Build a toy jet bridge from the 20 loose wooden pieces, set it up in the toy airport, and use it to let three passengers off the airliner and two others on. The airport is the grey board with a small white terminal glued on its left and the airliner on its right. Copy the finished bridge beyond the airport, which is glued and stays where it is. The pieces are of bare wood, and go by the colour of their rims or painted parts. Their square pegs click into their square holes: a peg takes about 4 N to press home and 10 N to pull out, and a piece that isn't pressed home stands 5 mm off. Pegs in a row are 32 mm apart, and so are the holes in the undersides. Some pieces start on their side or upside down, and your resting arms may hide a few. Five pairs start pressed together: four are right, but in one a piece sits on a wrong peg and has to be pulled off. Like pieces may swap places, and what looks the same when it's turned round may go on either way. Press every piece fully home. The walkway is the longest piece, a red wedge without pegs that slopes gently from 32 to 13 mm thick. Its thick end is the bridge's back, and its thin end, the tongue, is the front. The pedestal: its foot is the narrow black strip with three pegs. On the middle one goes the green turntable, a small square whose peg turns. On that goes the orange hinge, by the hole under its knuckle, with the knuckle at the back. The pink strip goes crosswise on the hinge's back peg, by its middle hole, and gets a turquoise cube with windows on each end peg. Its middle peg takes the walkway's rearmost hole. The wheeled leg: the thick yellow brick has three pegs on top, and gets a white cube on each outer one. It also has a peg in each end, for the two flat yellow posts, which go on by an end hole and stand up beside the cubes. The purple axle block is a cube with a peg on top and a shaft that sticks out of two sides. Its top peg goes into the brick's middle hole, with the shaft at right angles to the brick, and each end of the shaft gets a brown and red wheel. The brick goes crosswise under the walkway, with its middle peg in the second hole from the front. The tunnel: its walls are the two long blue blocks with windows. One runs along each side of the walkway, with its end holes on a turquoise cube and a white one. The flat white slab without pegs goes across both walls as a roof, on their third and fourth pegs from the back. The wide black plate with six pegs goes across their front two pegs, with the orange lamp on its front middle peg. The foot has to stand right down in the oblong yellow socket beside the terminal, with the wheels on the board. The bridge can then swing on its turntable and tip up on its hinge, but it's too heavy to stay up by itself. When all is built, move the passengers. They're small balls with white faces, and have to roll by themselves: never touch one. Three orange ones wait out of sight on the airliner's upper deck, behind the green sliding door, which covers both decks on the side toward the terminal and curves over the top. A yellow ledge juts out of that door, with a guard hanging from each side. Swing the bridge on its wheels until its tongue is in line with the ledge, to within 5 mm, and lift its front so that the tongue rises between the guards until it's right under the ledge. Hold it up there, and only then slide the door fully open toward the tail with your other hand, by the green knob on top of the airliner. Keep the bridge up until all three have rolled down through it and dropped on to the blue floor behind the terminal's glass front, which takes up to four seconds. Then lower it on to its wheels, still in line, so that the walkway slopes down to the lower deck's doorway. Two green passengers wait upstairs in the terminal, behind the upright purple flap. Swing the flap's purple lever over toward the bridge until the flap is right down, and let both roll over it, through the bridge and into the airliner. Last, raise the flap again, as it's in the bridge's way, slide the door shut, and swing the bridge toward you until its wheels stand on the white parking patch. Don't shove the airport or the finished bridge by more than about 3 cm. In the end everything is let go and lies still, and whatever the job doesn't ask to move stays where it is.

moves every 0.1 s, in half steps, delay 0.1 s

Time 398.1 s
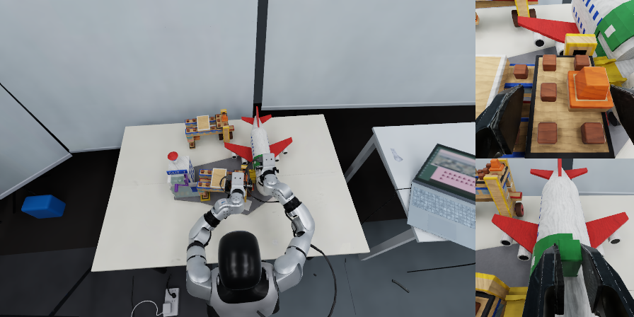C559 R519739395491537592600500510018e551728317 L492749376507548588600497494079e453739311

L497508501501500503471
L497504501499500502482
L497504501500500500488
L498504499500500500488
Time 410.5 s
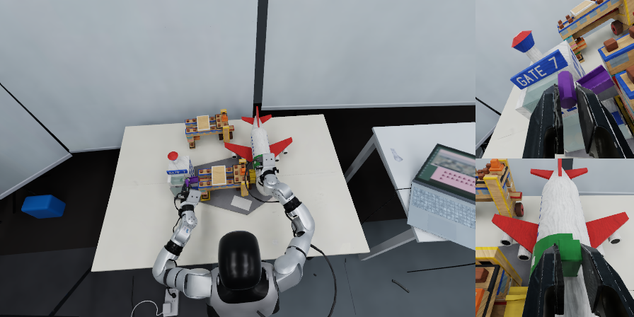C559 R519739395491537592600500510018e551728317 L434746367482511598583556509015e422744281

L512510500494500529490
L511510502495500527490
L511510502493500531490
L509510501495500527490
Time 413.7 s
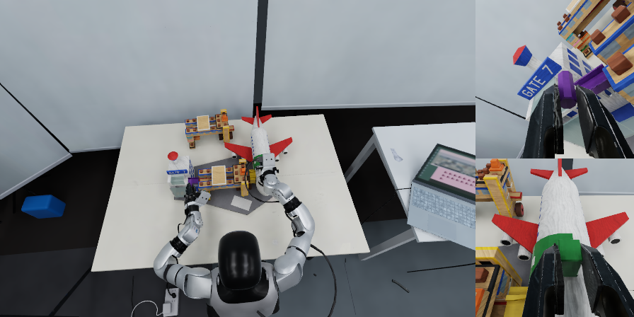C559 R519739395491537592600500510018e551728317 L438748367479508597563577508015e423743285

L500506500
L500506500
L500506500
L500506500
L500506500
L500506500
L500506500
L500506500
L500506500
L500506500
L500506500
L500506500
L500506500
L500506500
L500506500
L500506500
L500506500
L500506500
L500506500
L491498499502500485490
L484490500505500473490
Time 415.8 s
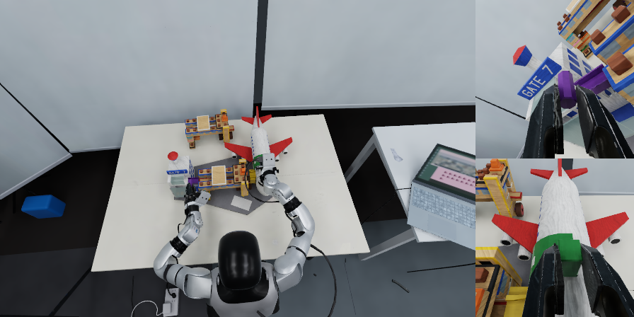C559 R519739395491537592600500510018e551728317 L438748367479508597563577508015e423743285

L479488499506500459490
L476488497507498457490
L476490497506498455490
L475492499506498455490
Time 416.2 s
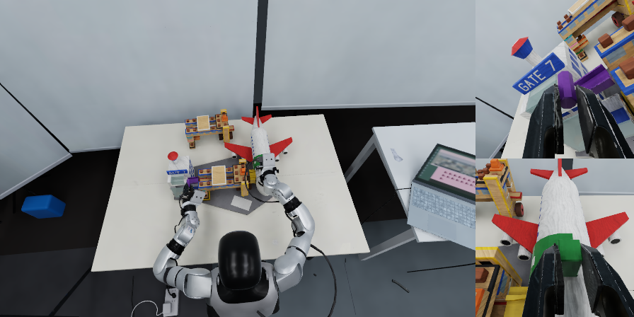C559 R519739395491537592600500510018e551728317 L435747367481510598578562508015e423745282

L475494499506498455490
L473496498506498455490
L473498498506498455490
L473498498506498455490
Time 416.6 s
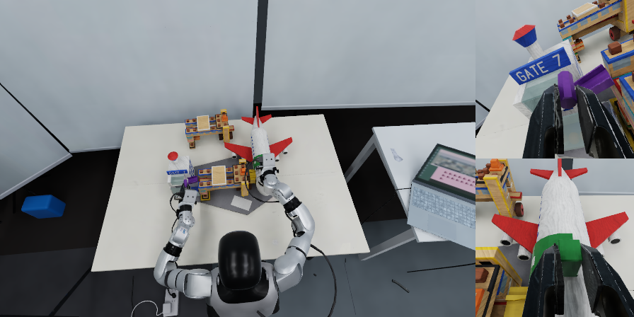C559 R519739395491537592600500510018e551728317 L432746366484512598591540510015e423747279

L473500498506498455490
L475502499506498455490
L475504499506498455490
L475506499506498455490
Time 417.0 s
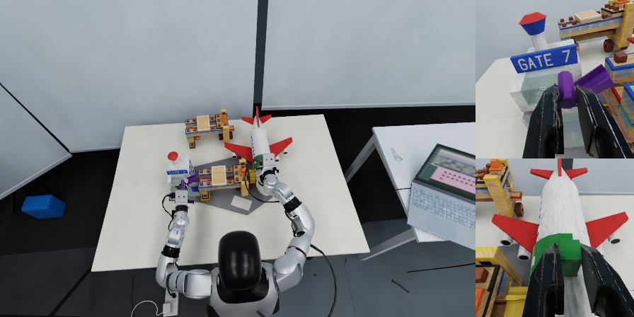C559 R519739395491537592600500510018e551728317 L429747366487514598598516511015e425749277

L475508499506498455490
L475508499504498454490
L475510499504498454490
L478512498504498454490
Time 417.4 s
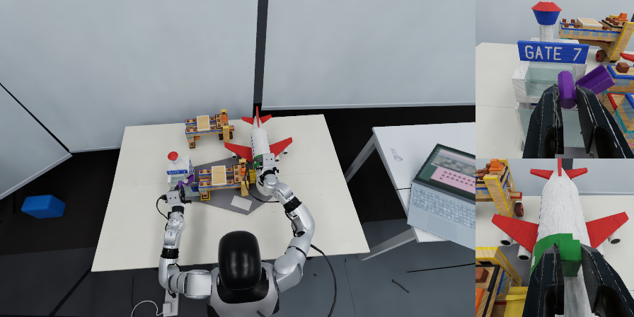C559 R519739395491537592600500510018e551728317 L426748366490514599599489511015e426752276

L478514498503498455490
L479514499503498455490
L479516499503498455490
L482518499503498455490
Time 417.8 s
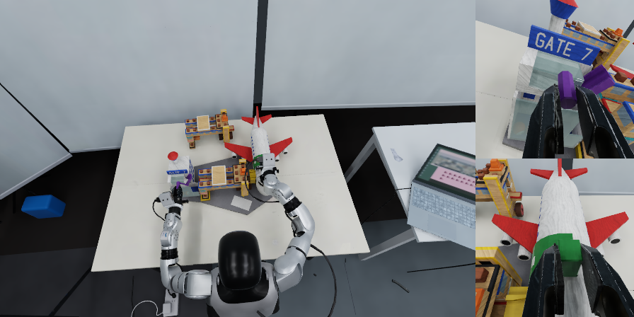C559 R519739395491537592600500510018e551728317 L423750366494514599593464511015e428754275

L487512499504498470490
L488512500503498472490
L488514500501498470490
L489514498501498470490
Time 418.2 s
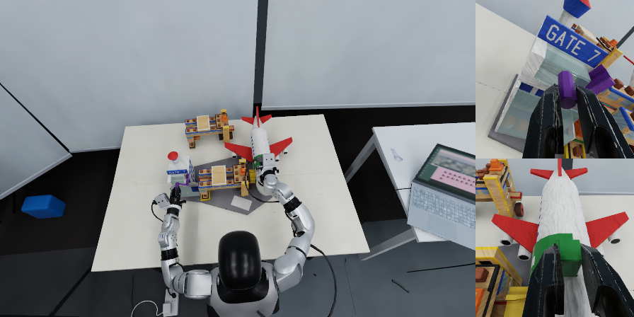C559 R519739395491537592600500510018e551728317 L421752366497513599584447510015e430755276

L489514498501498470490
L491514499502498469490
L491514499501498470490
L493510500501500482490
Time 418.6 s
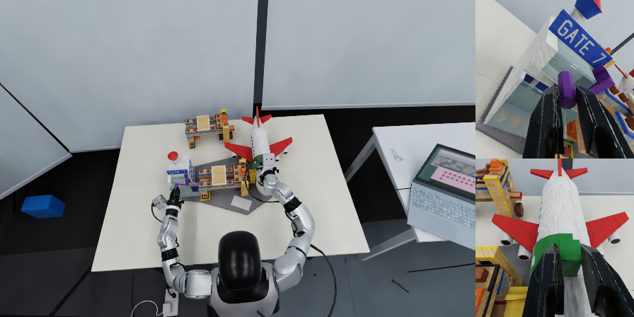C559 R519739395491537592600500510018e551728317 L420754366498511599574433509015e431756276

L496504500500500493490
L496502500
L496502500
L496502500
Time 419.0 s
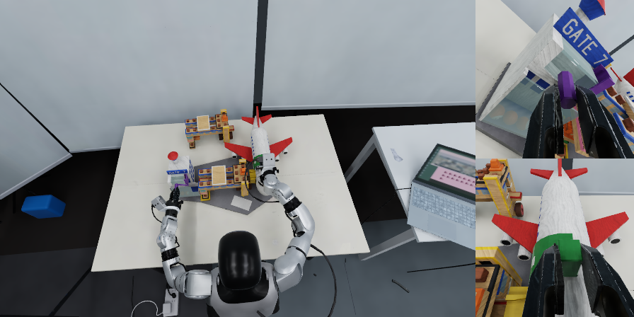C559 R519739395491537592600500510018e551728317 L420754365499511599570429508015e432757276

hold
L497502501498498499521
L497500501498498499521
L498500499500500500516
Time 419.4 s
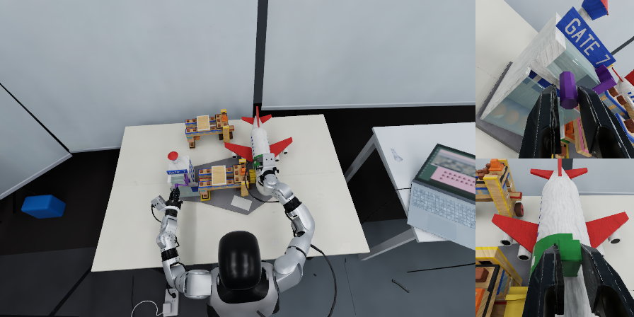C559 R519739395491537592600500510018e551728317 L419755366498512599570429510025e432757276

L503496499
L503496499
hold
hold
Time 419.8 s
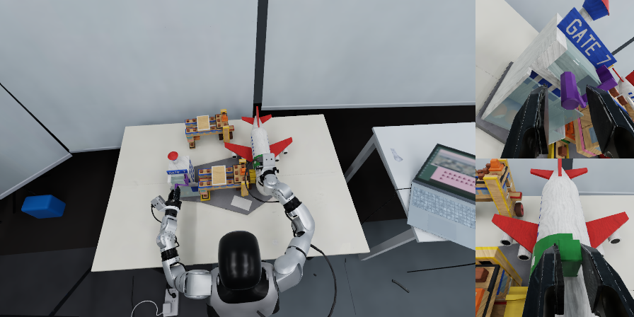C559 R519739395491537592600500510018e551728317 L419755366499512599570429509034e431757276

R501500487 L503482483
R502500473 L503466467
R502498466 L510444455501502503500
R502498466 L517430452
R501498475 L517440464
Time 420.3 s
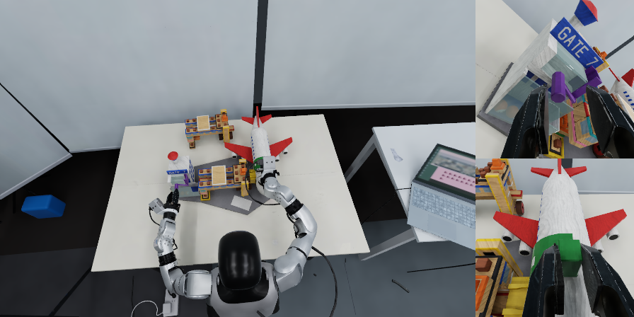C559 R519739391491537593600500509018e553729316 L420749360498512599570429510034e430756272

R501498475 L539450481498504508500
R501498475 L557460499492504514500
R499498474 L570462504490504517500
R502498473 L578474509489506519500
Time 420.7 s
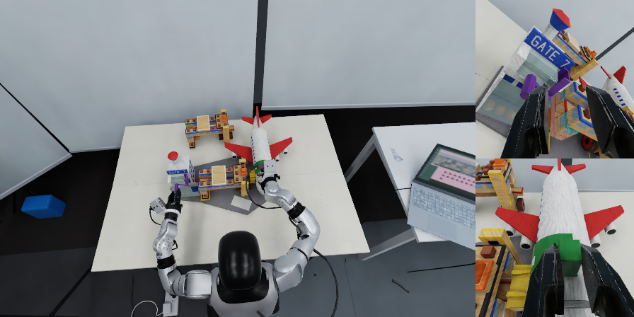C559 R520739387491537592600500510018e556730314 L426740357499514599574433510034e429755272

R500498472 L583488512485506521500
R499498474 L581494516484506523500
R500498484 L583500517483506525540
R498498492 L582504518481504524540
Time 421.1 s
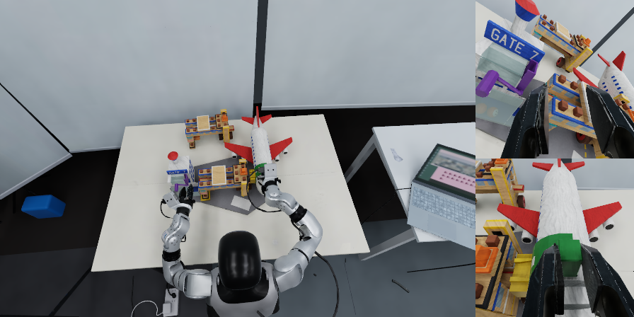C559 R520739383491537592600500510018e558730312 L439735360500520598582444511041e430754280

L580506517481504524532
L582508518481506524513
L582510518480506525500
L579510519481504524500
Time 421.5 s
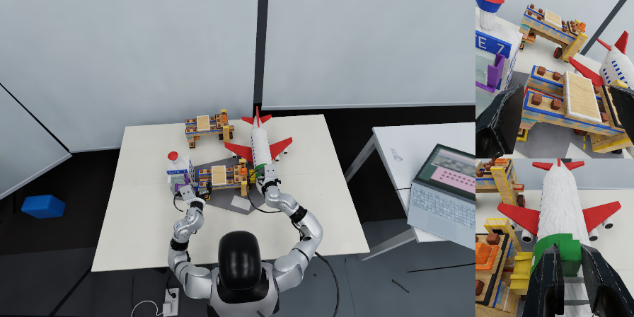C559 R520739382491537592600499509018e558731312 L453733363499527596590458512078e433750291

L579512519481504524500
L579510519480504525500
Re496512500 L575508519482504527500
Re496512500 L577508520482502527500
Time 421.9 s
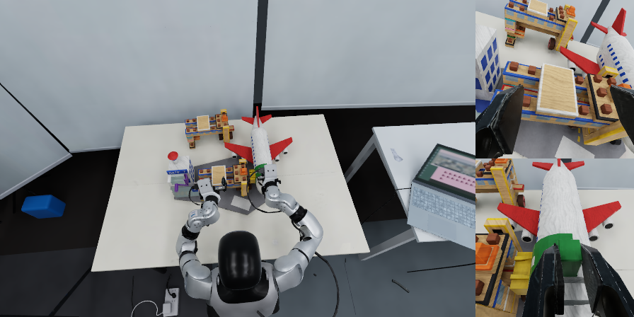C559 R520739382491537592600500509018e558731312 L467732366498535594595472512078e441745302

L578508521482502527500
L577504520482502527500
L568512522484502523500
L561518522486500520500e558474523
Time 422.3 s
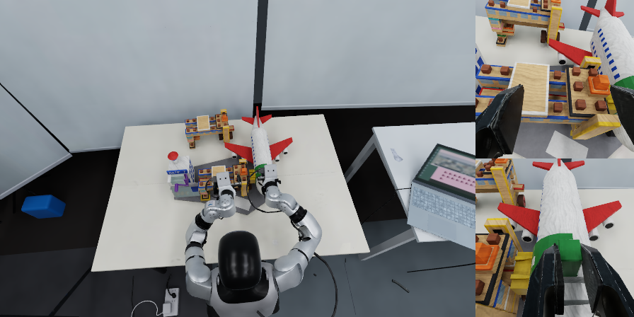C559 R520739382491537592600500509018e557732312 L481731369496542591599487511078e450738311

L552520522489500514500e556482515
L539512521494498515500
L519514518498498511500
L516518516499500506500
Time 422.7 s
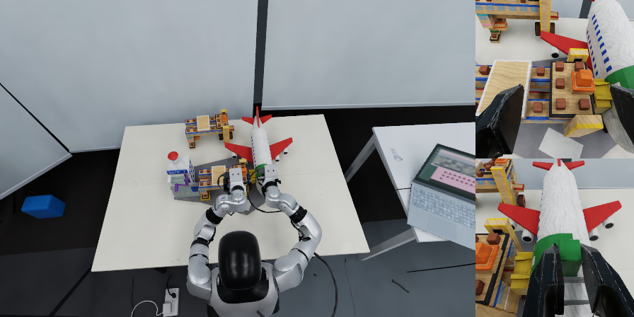C559 R520739382491537592600500509018e557732312 L489734373493548588599495510078e458735313

L508516514
L508514514
L509512512
L508512510
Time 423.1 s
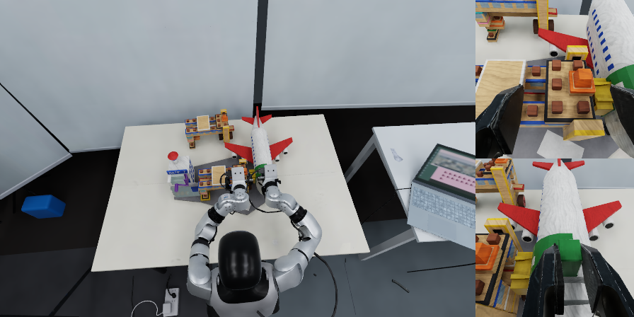C559 R520739382491537592600500509018e557732312 L490738375493549587599496510078e459735313

L508512510
L508510510
L508504507
L506500501
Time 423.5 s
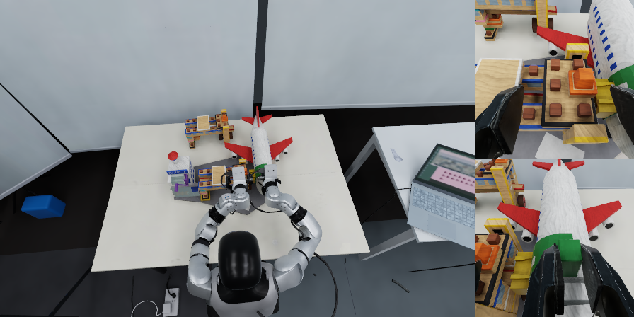C559 R520739382491537592600500509018e557732312 L491740376493549587599496510078e459735313

L507498500
L507496500
L507496500
L504496500
